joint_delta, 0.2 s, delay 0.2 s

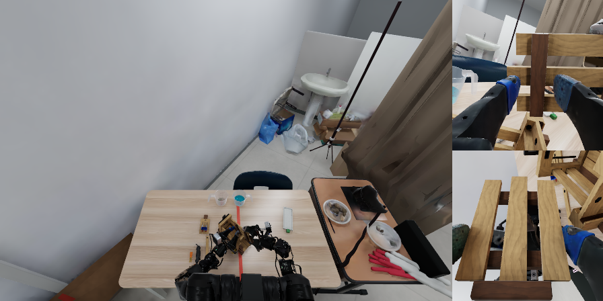R joints -3 15 -3 103 88 -19 -57, 287 -21 210, 45 82 -34, -18 -29 -94, 84. L joints -16 -27 61 58 -40 -23 -60, 313 30 189, 69 -63 35, -72 -61 33, 32. Camera -109 75 1221, 70 2 -71, 3 -100 1

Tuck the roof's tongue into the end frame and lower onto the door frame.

R500500499504496497503460 L502501497509494507510468
